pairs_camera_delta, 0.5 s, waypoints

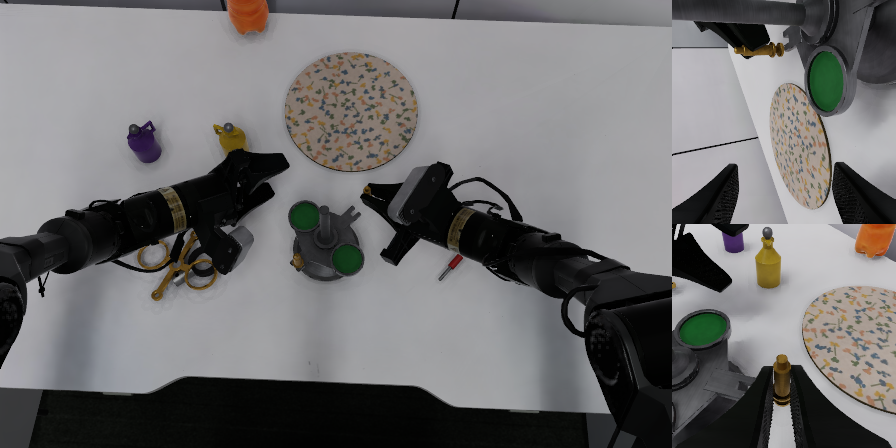R 50 -37 844, -75 -32 58, 53 -82 23, 9. L -86 -60 838, 78 -31 54, -36 48 80, 60. Camera 872, 0 -31 -95

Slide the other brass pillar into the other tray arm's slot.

R: position x=-4 y=+7 z=+0 rotation rx=-1.3 ry=-1.6 rz=-0.1 grip=-9 | L: position x=+0 y=+0 z=+0 rotation rx=+0.0 ry=+0.0 rz=-0.1 grip=+1
